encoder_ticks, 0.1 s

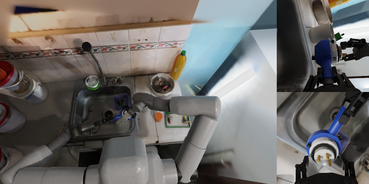R joints 129 24 -127 -112 45 15 39, 354 18 304, 13 33 -94, 65 68 33, 71. L joints -93 85 128 -117 -130 23 -27, 336 119 275, 33 -91 -26, -15 -32 93, 24. Camera 42 -45 1238, 45 -2 -89, -8 -100 -2
3516,2318,607,776,2559,2222,2492,71,986,3016,3499,715,565,2306,1746,24

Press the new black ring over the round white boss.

3541,2337,614,767,2566,2217,2513,72,986,3016,3499,715,565,2306,1748,0
